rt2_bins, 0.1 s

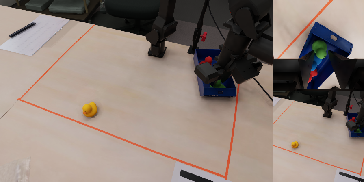R 133 238 39, 0 0 -100, 69 -73 0, 37. Camera 614 130 500, -60 -22 -77, -32 95 -2

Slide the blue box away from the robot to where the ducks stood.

0 128 128 133 127 128 128 145
